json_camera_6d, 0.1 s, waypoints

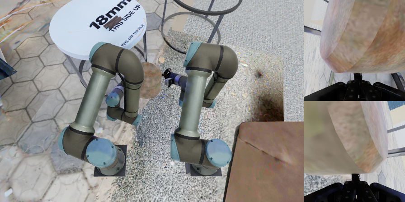R 84 -198 1287, -55 -33 77, -11 -88 -46, 0. L -174 -147 1260, 19 -47 86, 11 88 46, 0. Camera 1236, 2 -47 -88
{"right": {"position": [0.084, -0.198, 1.287], "rotation": [-0.829, 0.337, -0.446, -0.110, -0.881, -0.460], "gripper": 0.000}, "left": {"position": [-0.174, -0.147, 1.260], "rotation": [0.976, -0.009, -0.216, 0.109, 0.883, 0.457], "gripper": 0.000}}

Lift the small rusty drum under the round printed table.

{"right": {"position": [0.053, -0.207, 1.288], "rotation": [-0.838, 0.325, -0.437, -0.098, -0.879, -0.467], "gripper": 0.000}, "left": {"position": [-0.191, -0.155, 1.259], "rotation": [0.976, -0.018, -0.218, 0.120, 0.877, 0.465], "gripper": 0.000}}
